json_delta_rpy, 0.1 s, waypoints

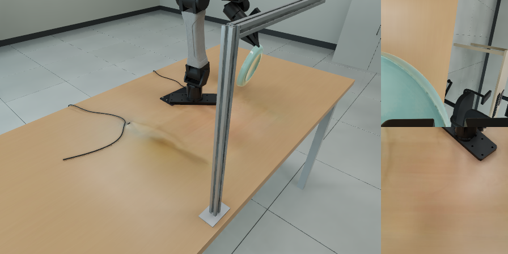R 233 84 197, 67 -44 -60, 53 -28 80, 3. Camera 11 -913 542, -2 80 -59, 100 3 0

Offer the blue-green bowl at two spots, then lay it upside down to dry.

{"arm": {"position": {"x": 8.0, "y": -31.6, "z": 16.2}, "rotation": {"roll": -3.8, "pitch": -8.2, "yaw": -5.0}, "grip": 0.00}}
